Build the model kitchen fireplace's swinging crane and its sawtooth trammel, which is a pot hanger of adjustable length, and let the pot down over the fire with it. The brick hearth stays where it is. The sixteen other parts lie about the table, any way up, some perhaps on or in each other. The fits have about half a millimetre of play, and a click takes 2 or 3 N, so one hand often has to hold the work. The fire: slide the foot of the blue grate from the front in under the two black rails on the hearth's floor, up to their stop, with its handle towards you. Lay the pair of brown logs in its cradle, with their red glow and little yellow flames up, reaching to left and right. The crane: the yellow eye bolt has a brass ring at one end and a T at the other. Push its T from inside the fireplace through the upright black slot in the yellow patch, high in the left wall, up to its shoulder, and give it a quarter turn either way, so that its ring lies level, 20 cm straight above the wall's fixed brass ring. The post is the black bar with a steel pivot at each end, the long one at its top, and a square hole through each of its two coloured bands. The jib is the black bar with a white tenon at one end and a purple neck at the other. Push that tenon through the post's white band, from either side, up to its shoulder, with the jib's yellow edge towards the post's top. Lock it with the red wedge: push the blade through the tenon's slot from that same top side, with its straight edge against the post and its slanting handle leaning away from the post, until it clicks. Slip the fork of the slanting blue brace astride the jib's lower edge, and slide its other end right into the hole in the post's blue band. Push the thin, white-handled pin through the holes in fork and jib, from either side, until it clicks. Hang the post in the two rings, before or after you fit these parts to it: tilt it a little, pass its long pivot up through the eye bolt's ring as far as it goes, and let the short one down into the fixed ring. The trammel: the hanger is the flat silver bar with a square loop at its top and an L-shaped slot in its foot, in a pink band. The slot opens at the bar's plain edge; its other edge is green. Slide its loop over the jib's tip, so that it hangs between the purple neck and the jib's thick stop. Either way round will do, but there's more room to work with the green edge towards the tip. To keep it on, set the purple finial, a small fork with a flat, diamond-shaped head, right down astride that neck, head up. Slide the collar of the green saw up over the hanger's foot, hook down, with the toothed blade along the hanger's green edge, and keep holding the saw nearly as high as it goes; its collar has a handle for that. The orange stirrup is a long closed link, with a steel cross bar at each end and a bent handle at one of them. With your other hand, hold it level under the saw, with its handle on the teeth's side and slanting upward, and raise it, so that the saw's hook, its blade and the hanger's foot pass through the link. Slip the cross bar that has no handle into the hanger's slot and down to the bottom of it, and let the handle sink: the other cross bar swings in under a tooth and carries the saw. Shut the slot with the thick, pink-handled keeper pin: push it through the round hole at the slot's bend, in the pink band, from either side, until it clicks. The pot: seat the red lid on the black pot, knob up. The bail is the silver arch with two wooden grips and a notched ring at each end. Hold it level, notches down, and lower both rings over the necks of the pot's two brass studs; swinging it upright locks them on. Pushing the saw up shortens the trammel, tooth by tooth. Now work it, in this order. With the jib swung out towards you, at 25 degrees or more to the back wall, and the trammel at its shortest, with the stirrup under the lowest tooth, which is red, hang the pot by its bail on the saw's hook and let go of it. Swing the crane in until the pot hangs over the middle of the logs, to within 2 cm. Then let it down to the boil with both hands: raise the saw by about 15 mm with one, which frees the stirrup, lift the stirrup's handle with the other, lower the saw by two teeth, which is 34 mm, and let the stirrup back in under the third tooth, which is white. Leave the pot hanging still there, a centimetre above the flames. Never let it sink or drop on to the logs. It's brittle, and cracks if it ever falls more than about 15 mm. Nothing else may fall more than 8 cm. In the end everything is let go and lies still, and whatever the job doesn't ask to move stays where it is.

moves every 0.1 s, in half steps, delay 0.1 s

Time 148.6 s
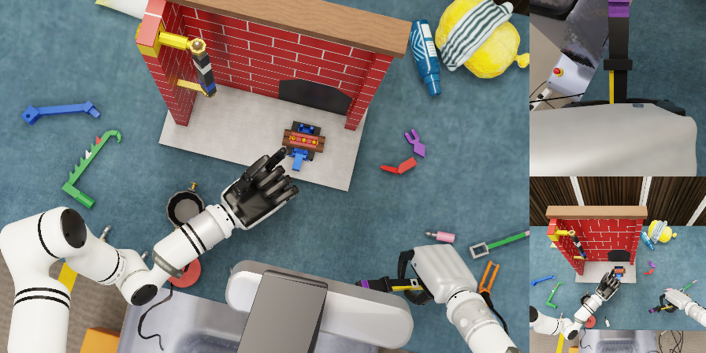C580 R561812258446578468483527595018e598701216 L506781307527424559565560547029e428742273

R441480551461548530490 L538572447520526567500
R443484550461548528490 L535570448520526567500
R440488549461548528490 L534564455518524562500
R436490547463548530490 L533554459515522554500
R439494543467542527490 L535538471513518544500
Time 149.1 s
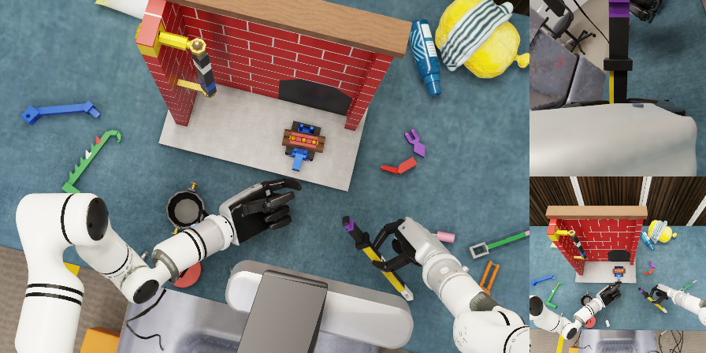C580 R547809270415548478513559580018e588695228 L515798295577446534533580550029e439729276

R444498538468536525490 L538528478511516536500
R451498532473530520490 L536512489507510523500
R456500527479526516490 L533500493502504512500
R467500519486518511490 L520498496
R476500513489512508490 L509500496
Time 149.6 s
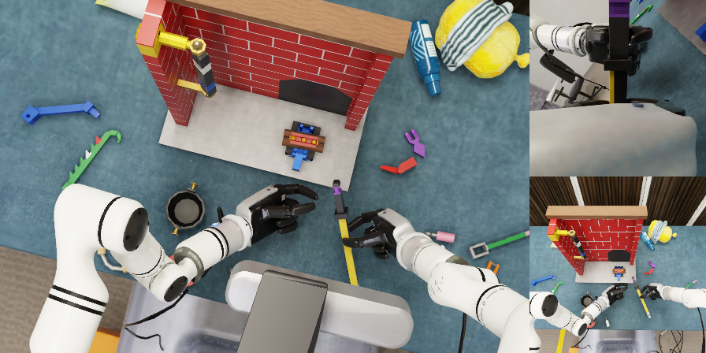C580 R535808278404528497521579557018e581696236 L523802292590464524519582554029e452720275

R489500508496506503490
R495500505 L501502496
L501502496
L501502496
L499502496
